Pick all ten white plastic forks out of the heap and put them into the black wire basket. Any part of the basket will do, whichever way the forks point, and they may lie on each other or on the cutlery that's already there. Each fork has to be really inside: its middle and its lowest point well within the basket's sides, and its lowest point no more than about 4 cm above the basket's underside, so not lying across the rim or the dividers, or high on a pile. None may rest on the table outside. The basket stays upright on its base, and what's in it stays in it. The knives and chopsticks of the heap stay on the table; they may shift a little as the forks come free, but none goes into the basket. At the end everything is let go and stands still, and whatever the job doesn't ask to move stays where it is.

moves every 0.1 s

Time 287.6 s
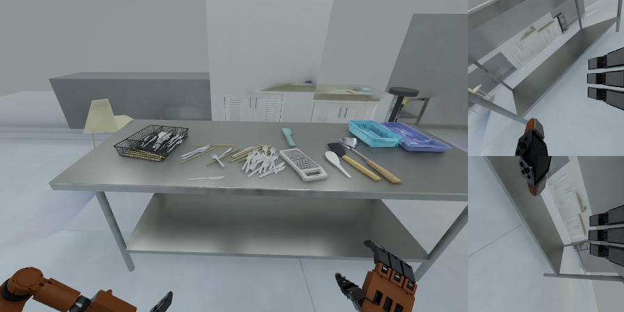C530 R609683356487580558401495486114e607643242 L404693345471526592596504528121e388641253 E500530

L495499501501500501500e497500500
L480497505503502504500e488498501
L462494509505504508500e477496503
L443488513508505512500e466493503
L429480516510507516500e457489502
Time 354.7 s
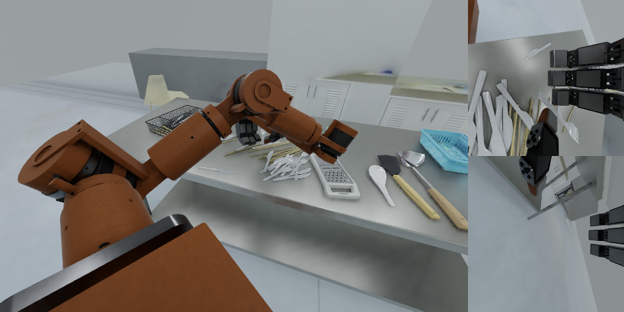C535 R657686220539580545429495571114e564646154 L523603434493600502401492511015e501538367 E553535

L462450589502504501500e454467536
L450447592501505502500e444466536
L438449589500506505500e437469534
L427456583498506507500e430475530
L419470574496506507500e425482527
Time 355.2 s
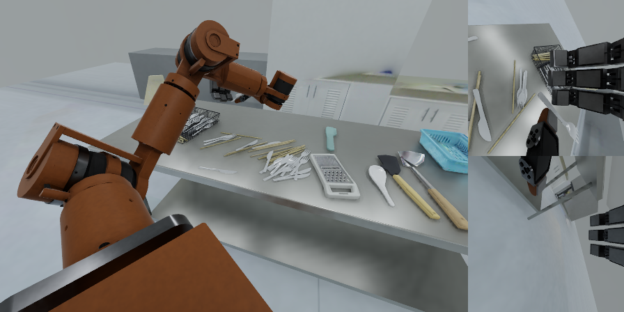C535 R657686220539580545429495571114e564646154 L492579480483599502404483521015e470523384 E553535

L418485563493508508500e423490522
L420501550491508509500e424498517
L429516537490510509500e429507513
L439528525489511508500e435513509
L454534516489511507500e444517506
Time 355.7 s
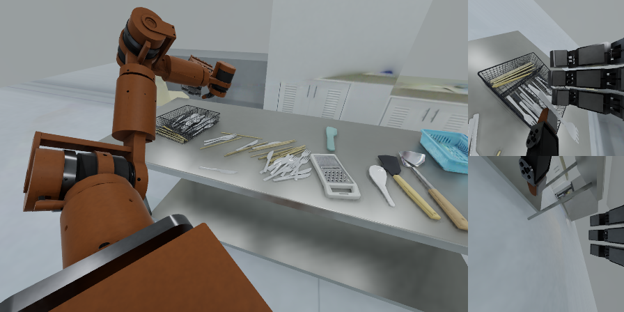C535 R657686220539580545429495571114e564646154 L455585502466593488413473542015e434524392 E553535

L466539509490510506500e455521504
L478535504492509504500e465519502
L487529500494507503500e475516501
L494517500497505502500e486510501
L499505501e495504500
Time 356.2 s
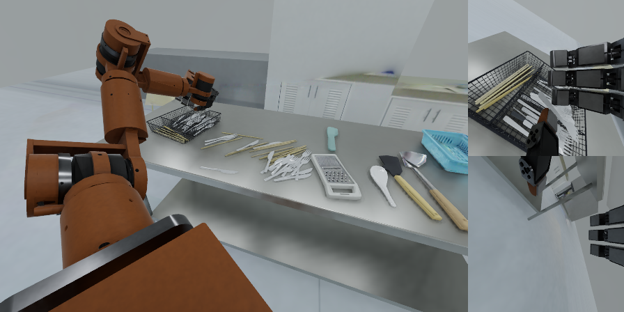C535 R657686220539580545429495571114e564646154 L446600503458589483422474556015e419531393 E553535

hold
hold
hold
hold
hold
L501506500
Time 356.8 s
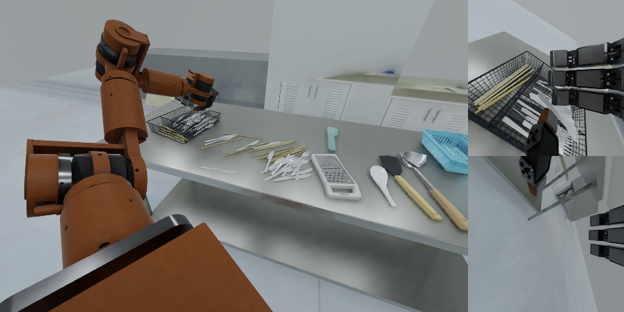C535 R657686220539580545429495571114e564646154 L446600503457589483422473556015e419531393 E553535

L500512500
L500514500
L500515499
L500508500
L500507500
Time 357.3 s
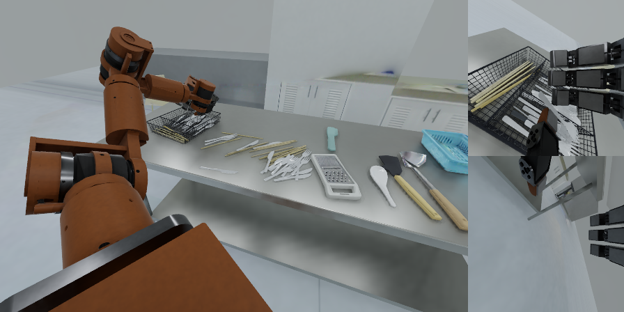C535 R657686220539580545429495571114e564646154 L446606503457589483422473556015e419535395 E553535

L500511500
L500512500
L500510500
L500509500
L500506500
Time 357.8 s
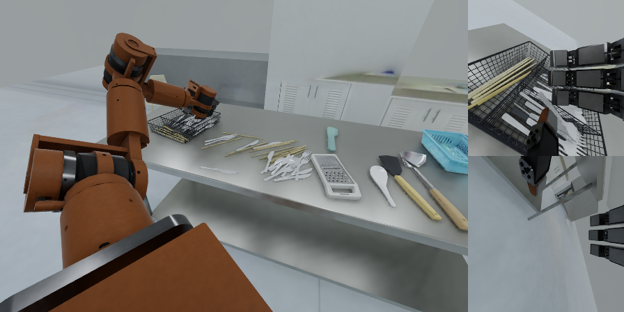C535 R657686220539580545429495571114e564646154 L446611503457589483422473557015e420538396 E553535

L500502500500499500511
L500500500500499500511
hold
hold
hold
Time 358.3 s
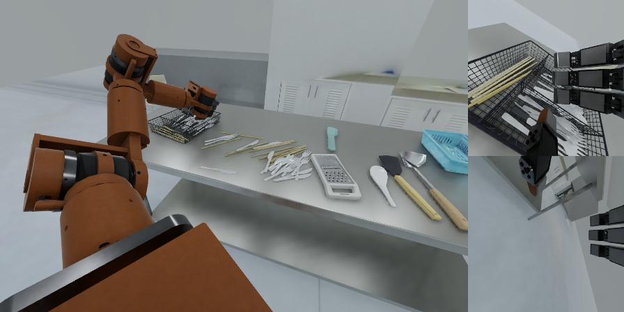C535 R657686220539580545429495571114e564646154 L446612503457589483422473556025e420538396 E553535

L500494500
L500488500
L500486501
L500485501
L500486500
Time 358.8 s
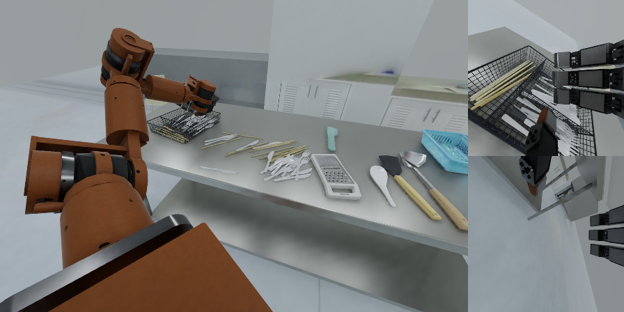C535 R657686220539580545429495571114e564646154 L446605503457589483421473556025e419535395 E553535

L501489500
L501495500
hold
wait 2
B496502498
B492505496
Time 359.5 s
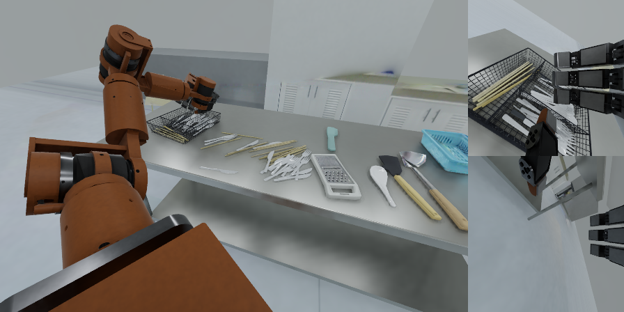C535 R657686220539580545429495571114e564646154 L446603503458589483421473556025e419533394 E553535

B487507494
B484509492
B482509492
B482509491
B482509491
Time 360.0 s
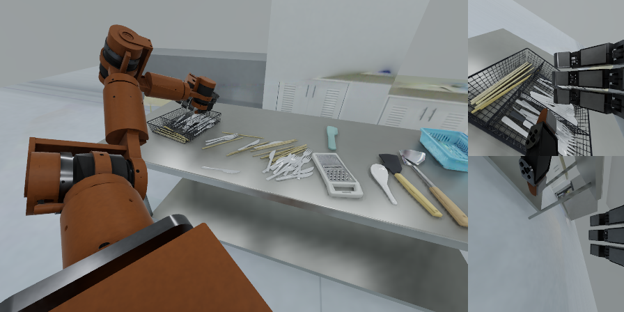C535 R660686223538580545428495570114e568646155 L446603503458589482421473555025e420534394 E553535

B482509491
B483510491
B483510491
B483510491
B482509491
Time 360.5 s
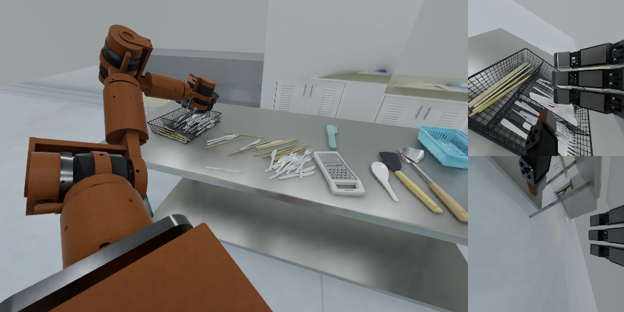C536 R664689220538580546428495569114e572649152 L447607499458589482420473554025e423537389 E553535

B482509491
B482509491
B482509490
B482509490
B482509491
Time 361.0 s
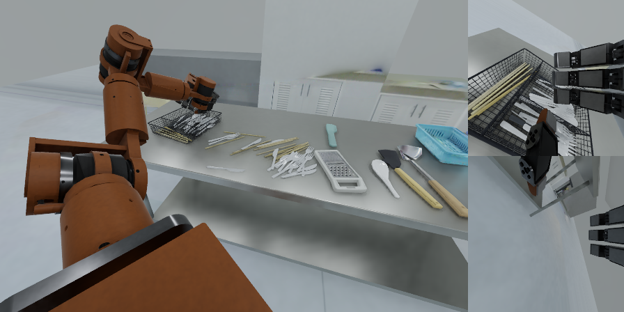C535 R657689222539580545429495570114e565649155 L443606503458589482421473555025e417537394 E553535

B482509490
B483510491
B483510491
B483510490
B482509491
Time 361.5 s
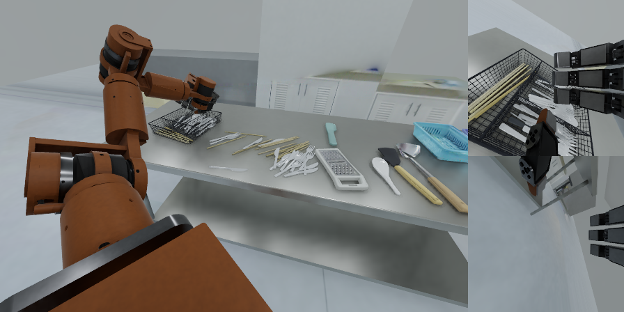C534 R658683221539580545429495571114e565643155 L447601504458589483421473556025e420531396 E553535

B482509491
B482509490
B482509491
B482509491
B482509490
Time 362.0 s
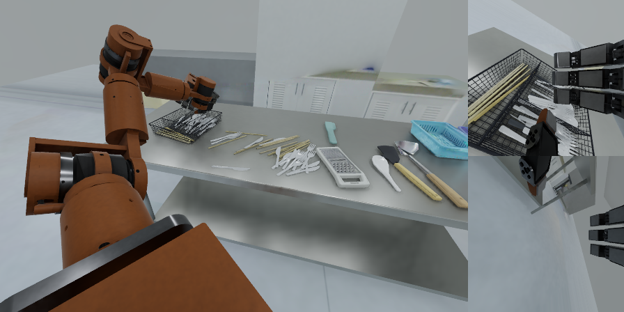C534 R657684219539580545430495571114e564644154 L449602504457589483422473556025e421532396 E553535

B482509491
B482509491
B483509491
B483509491
B483509491
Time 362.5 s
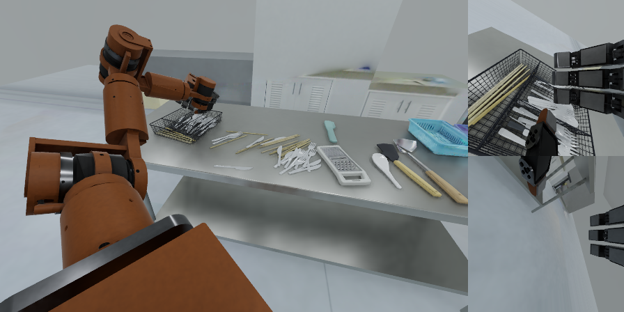C535 R663688226538580546428495569114e571648158 L447605506458589482420473554025e422536396 E553535

B482509491
B482509490
B482510490
B482510491
B482510491
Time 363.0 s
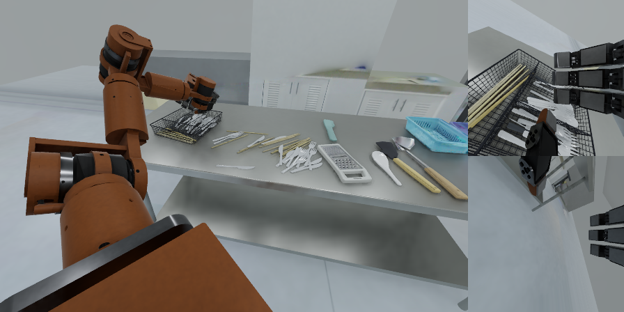C535 R661684221539580545429495570114e568644154 L448602503458589483421473555025e422532393 E553535

B482509491
B482509491
B482509490
B487507493
B491504495
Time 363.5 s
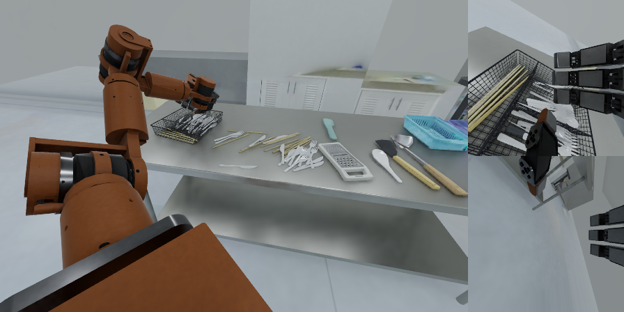C535 R658686219539580545429495571114e565646153 L448603502458589483421473556025e421533393 E553535

B495502497
hold
hold
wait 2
L504497500e502498500
L517486499503500499500e511493500
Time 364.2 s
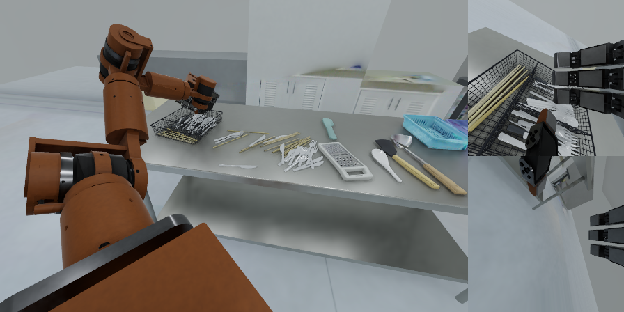C535 R659686219539580545429495571114e566646153 L449602502457589483421473555025e423532393 E553535

L534474496508500498500e525487500
L553465491511500498500e539483500
L573464482512502498500e551483498
L590471469512504497500e562485495
L602482454512506496500e572491491
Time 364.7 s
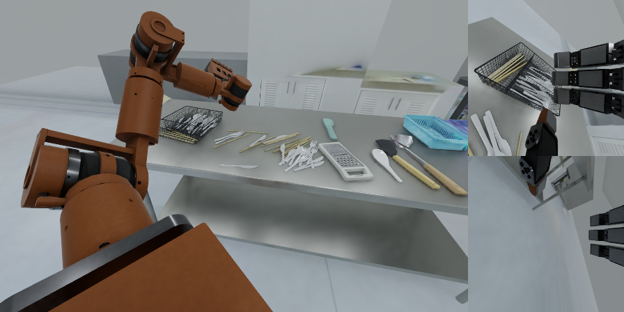C535 R659686219539580545429495571114e566646153 L486585492463593504421467552025e447525391 E553535

L609499439510508495500e578499486
L609515424508510495500e582509480
L600530411506511496500e580518475
L587541403504511497500e575525471
L571547401501511497500e566530467
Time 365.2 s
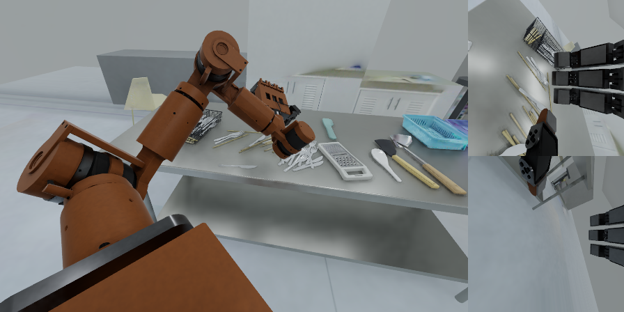C535 R659686219539580545430495571114e566646153 L537598447475595520429468562025e486532380 E553535

L551547406500510498500e555531467
L535540418499509498500e542528470
L522531437498507499500e530522476
L511519463499504500500e517514485
L504507486e507506494
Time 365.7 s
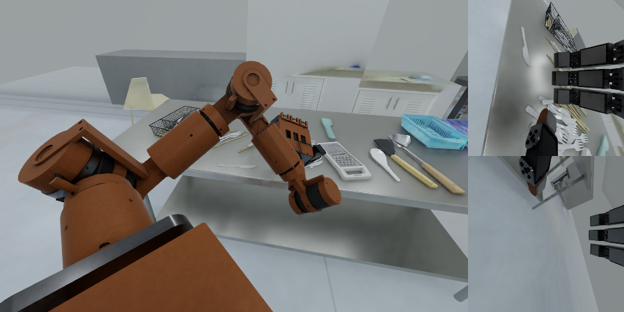C535 R659686219539580545429495571114e566646153 L551615414479596521436471571025e504543367 E553535

L501501497
hold
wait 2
L499506502
L499512504
L500514504
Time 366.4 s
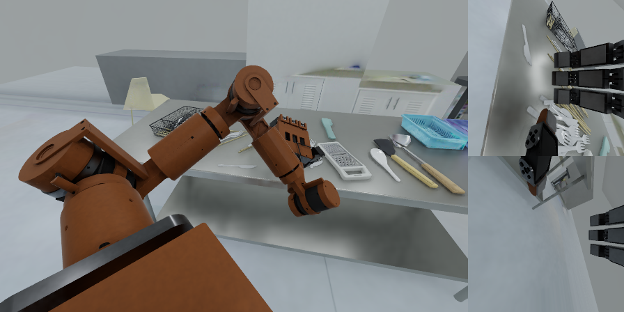C535 R659686219539580545429495571114e566646153 L550617415480596521436471571025e505545367 E553535

L499515503
L499513503
L500510502499501500500
L500510501
L500513501
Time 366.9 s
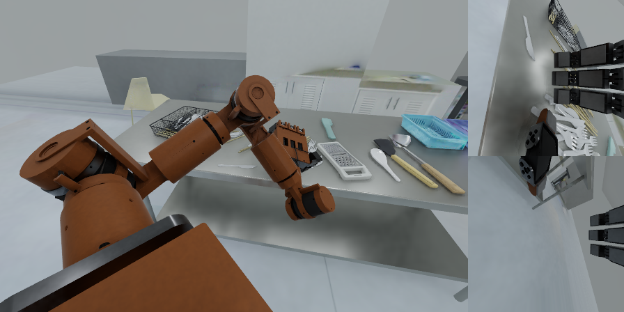C535 R659686219539580545429495571114e566646153 L550624416480596521436471572025e505550368 E553535

L500511500
L500507499
L500506500
L495504496
L490502492
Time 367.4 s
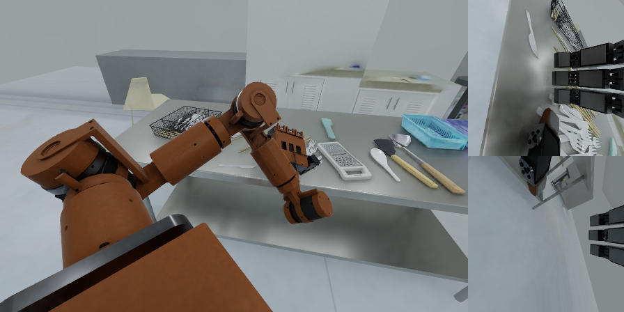C535 R659686219539580545429495571114e566646153 L549626415481596522436472571025e506553368 E553535

L488501492e497502504
L488500492e498502503
L489500492
L489501491
L489501491
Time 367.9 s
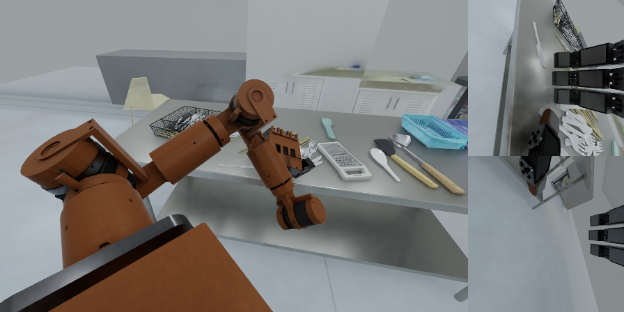C535 R659686219539580545429495571114e566646153 L543626411481596522436471571025e505553369 E553535

L489501492
L489501492
L488501491
L488500491
L489500492e505496493
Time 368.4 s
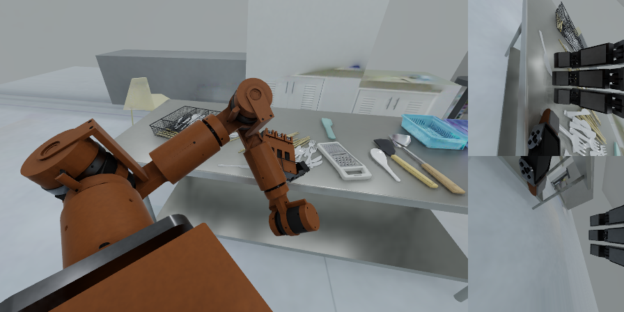C535 R659686219539580545429495571114e566646153 L538626406481596521436472571025e505553369 E553535

L494501496e505496493
L497500499
L499494500
L500489500
L500490500
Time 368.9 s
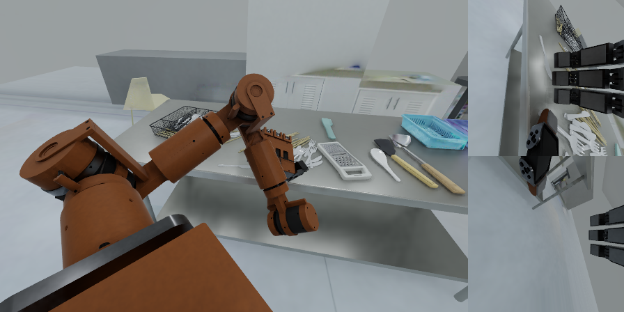C535 R659686219539580545429495571114e566646153 L536624406480596521436471571025e505550368 E553535

L506496501499499497500
L512499503498498495500e503495494
L513499504498498495500e503494494
L513499504498499496500
L513499504497498495500
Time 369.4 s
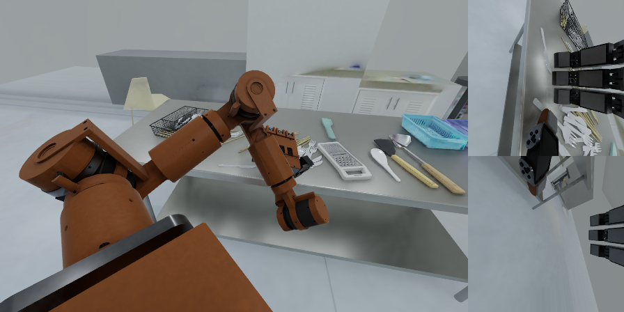C535 R659686219539580545429495571114e566646153 L542623407487598517432479571025e506548367 E553535

L510500502498499496500
L510500503498499496500
L512500504497498496500
L512499503498498496500
L511499503498499496500
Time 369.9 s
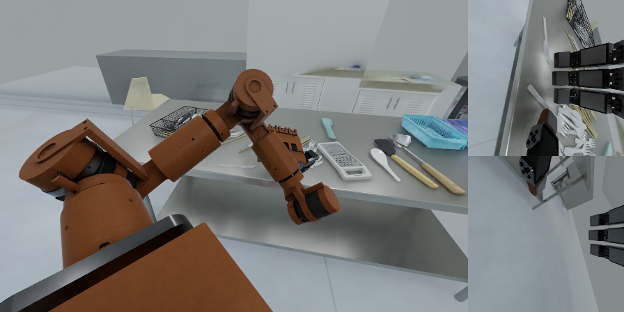C535 R659686219539580545429495571114e566646153 L547623409494599513429487569025e505548367 E553535

L510500503498499496500
L509500502498499496500e502498497
L507500502499499497500e502498497
L504494501
L501488500
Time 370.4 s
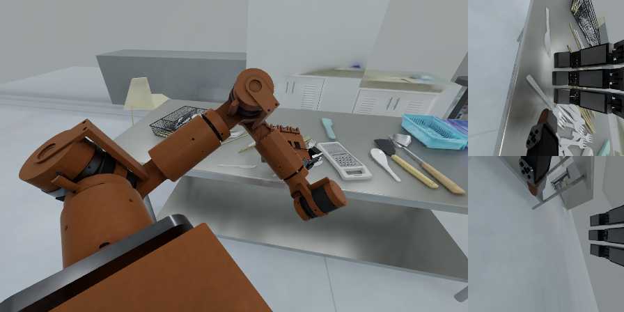C535 R659686219539580545429495571114e566646153 L552622410499600510428493569025e506546367 E553535

L500485500
L500486500
L500486500
L500491501
L500497501
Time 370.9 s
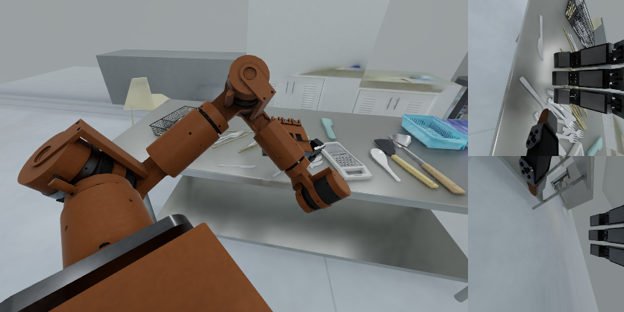C535 R659686219539580545429495571114e566646153 L552615410500599510427493568025e504541367 E553535

hold
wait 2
L498506500
L496511500500502500500
L496513500
L496513500500502500500
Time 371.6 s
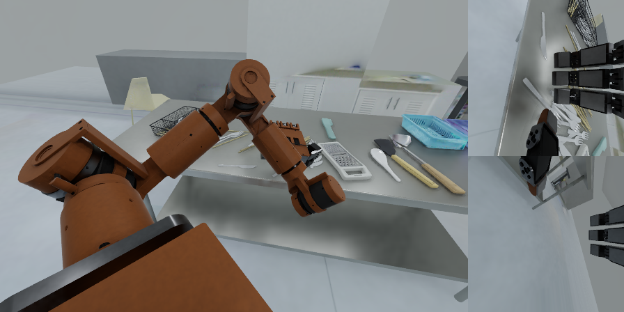C535 R659686219539580545429495571114e566646153 L551619409500600510429493570025e504544368 E553535

L496514501500503500500
L495514501500503500500
L496512500
L498511500
L500512500
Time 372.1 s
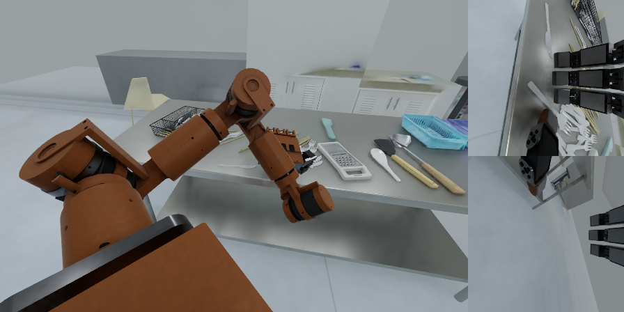C535 R659686219539580545429495571114e566646153 L549626410500600509431493572025e504548369 E553535

L500509500
L500505500
L500503500500500499495
L500502500500500500495
L499502500500500501496e503498496
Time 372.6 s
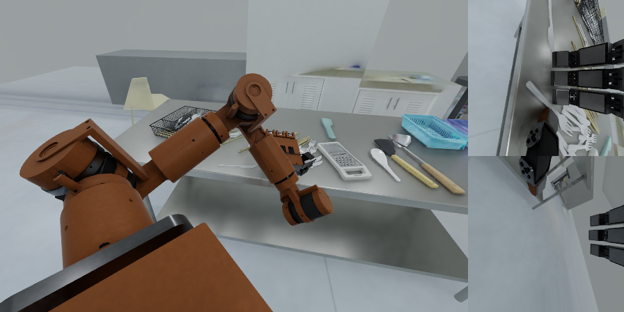C535 R659686219539580545429495571114e566646153 L550627410502599510431494572017e505550369 E553535

L499502500500500501495e503498496
hold
L499500500
L499498500
L500497500
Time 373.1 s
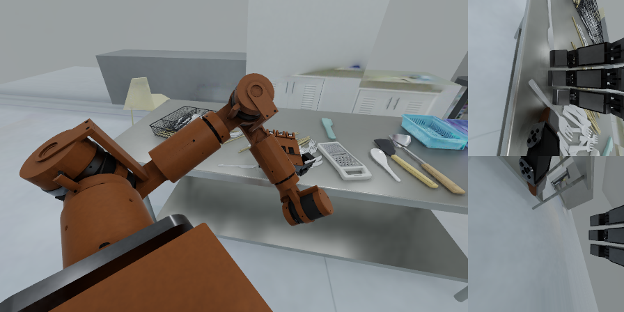C535 R659686219539580545429495571114e566646153 L549628410501599510431493572014e505549368 E553535

L500494500
L500491500
L501488500
L501487500
L500486501
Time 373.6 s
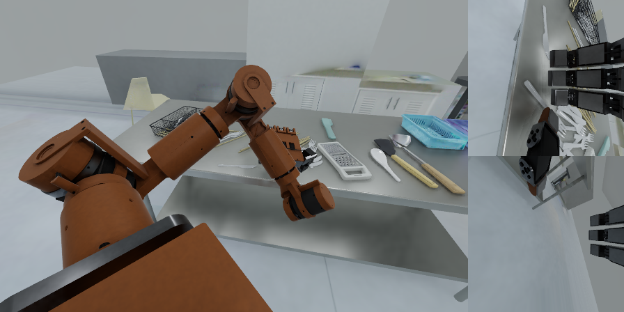C535 R659686219539580545429495571114e566646153 L549623410500599510431492572014e504545368 E553535

L500485501
L501485500
L501486500
L500492500
L500498500
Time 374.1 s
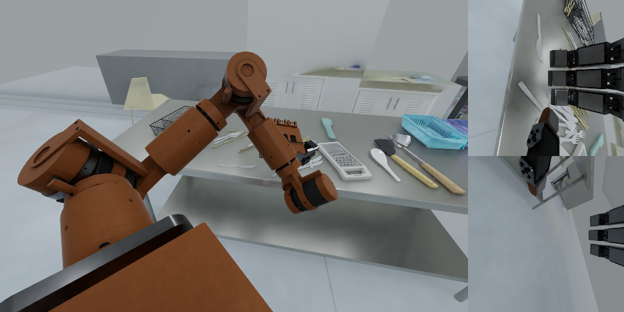C535 R659686219539580545429495571114e566646153 L549616410500599511431492572014e502540368 E553535

hold
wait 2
L500506500500501499511
L500512499500502499511
L500514499
L500514499500501500500
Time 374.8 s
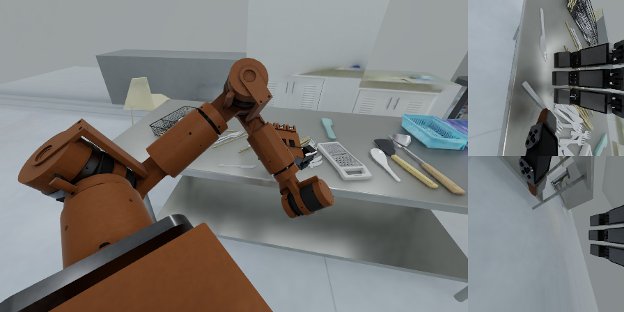C535 R659686219539580545429495571114e566646153 L549621410501600510432493573025e503543369 E553535

L500514499500502500500
L500513498
L500512499
L500513500
L500509500
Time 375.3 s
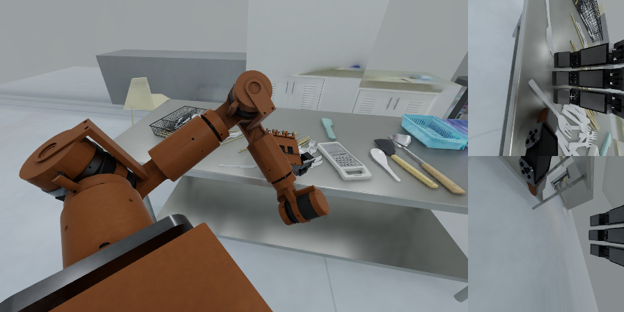C535 R659686219539580545429495571114e566646153 L549627409502599510434494574025e504548369 E553535

L501504500
L500503500500501500495
L499503500500501501495
L499503500500500501496
L499502500500499501495
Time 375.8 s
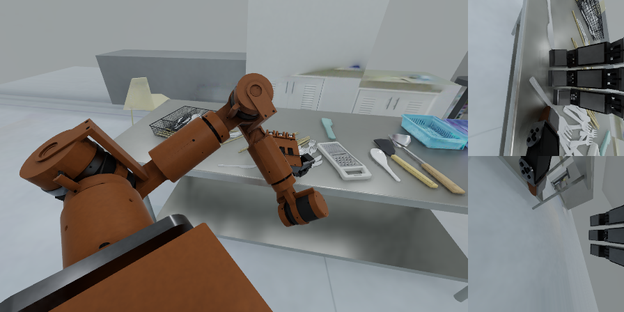C535 R659686219539580545429495571114e566646153 L550628409504599511434494575013e505549369 E553535

hold
L499500500
L499499500
L499498500
L499495499
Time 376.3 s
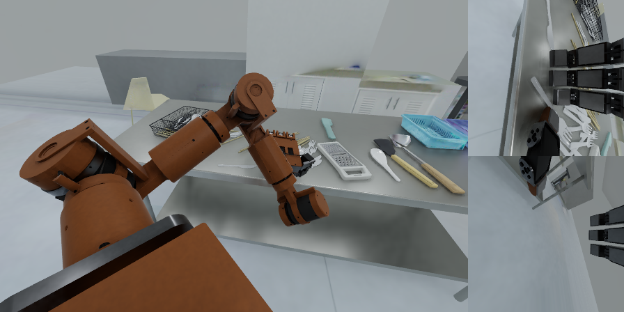C535 R659686219539580545429495571114e566646153 L549628409502599511434493575014e505549368 E553535

L499492500
L500488500
L501486500
L501486500
L500486500
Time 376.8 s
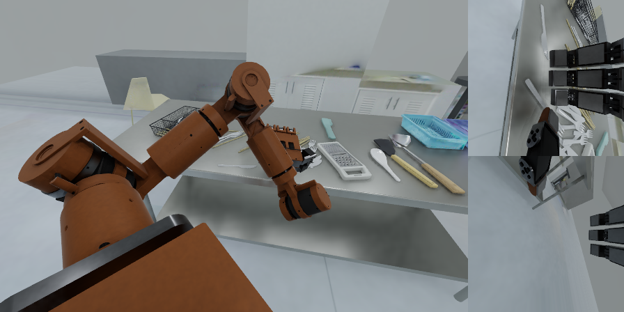C535 R659686219539580545429495571114e566646153 L549622409501599511434493574014e503544369 E553535

L500486500
L500486500
L500491500e499488496
L500497500e501493496
hold
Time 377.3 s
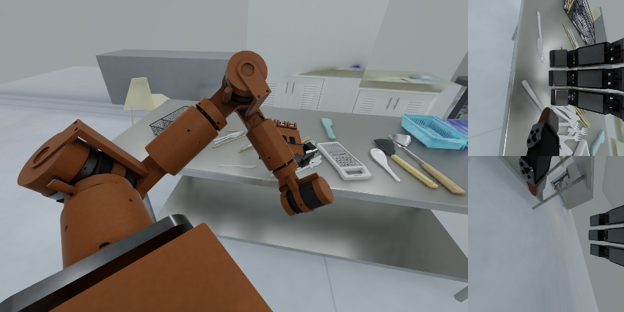C535 R659686219539580545429495571114e566646153 L549617409501599510434493574014e503539368 E553535

hold
hold
L501503501500501500511
L501507501500502500511
L501508501
L501507501500502500500
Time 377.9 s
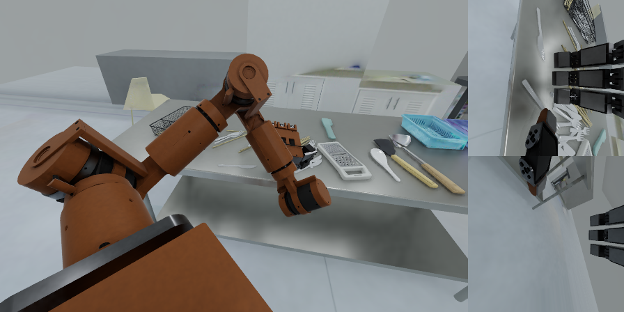C535 R659686219539580545429495571114e566646153 L549619409501599510435493576025e503540368 E553535

L500506500
L501505500
L501505501500501500500
L500505501
L500504501
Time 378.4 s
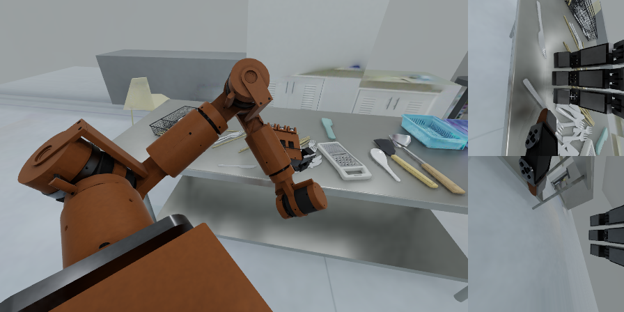C535 R659686219539580545429495571114e566646153 L549622410501599510437493577025e503542369 E553535

L501503500500501501500
L501504500
L500503501
L500502500
L500502500
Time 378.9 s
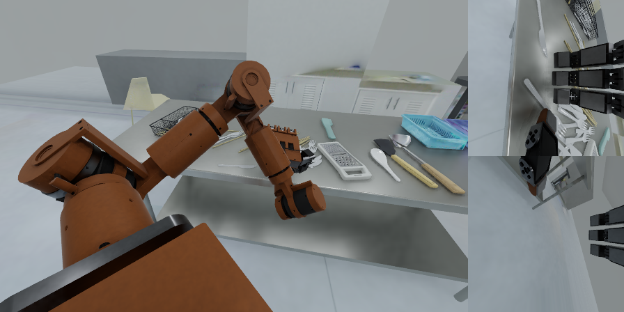C535 R659686219539580545429495571114e566646153 L549624410500600510437492578025e503543369 E553535

L500502500
L500503500
L500503500
L500502500
L500502500
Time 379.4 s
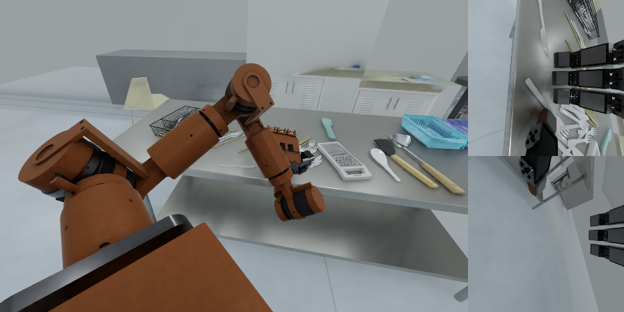C535 R659686219539580545429495571114e566646153 L549625410500600510437492578025e503544369 E553535

L500502500
L501502500
L501502500
L500503500
hold
